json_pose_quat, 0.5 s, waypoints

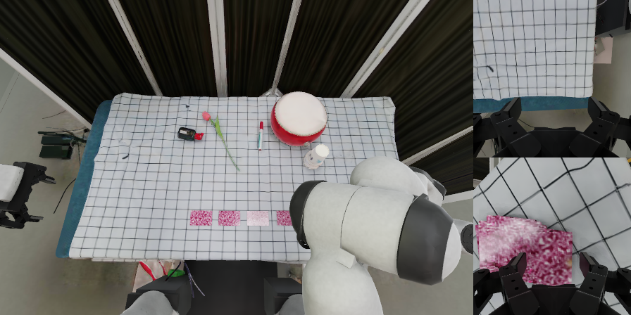R 309 -610 32, 18 -9 -98, -85 49 -20, 66. L 324 469 322, -1 -1 -100, -100 2 1, 85. Camera 234 -16 877, 37 -1 -93, 2 -100 2
{"right": {"position": [0.309, -0.610, 0.032], "rotation": [0.053, -0.498, 0.861, -0.085], "gripper": 0.066}, "left": {"position": [0.324, 0.469, 0.322], "rotation": [0.007, 0.701, -0.713, 0.001], "gripper": 0.085}}

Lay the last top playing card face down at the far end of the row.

{"right": {"position": [0.308, -0.619, 0.021], "rotation": [0.051, -0.499, 0.861, -0.085]}}
